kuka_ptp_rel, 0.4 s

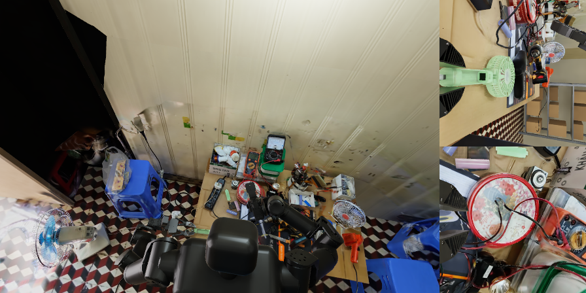R joints -41 -45 58 -119 -112 51 -83, 411 -145 140, 50 -7 -86, 29 -92 24, 24. L joints 3 36 -22 -57 26 -47 -82, 240 188 26, 0 -98 -21, -100 0 0, 25. Camera -89 41 1435, 54 3 -84, 10 -99 3

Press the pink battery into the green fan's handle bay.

R: PTP_REL {A1 -3.76, A2 6.00, A3 7.91, A4 2.13, A5 1.62, A6 -3.02, A7 -2.97}
R: GRIP(24.6)
L: GRIP(0.0)
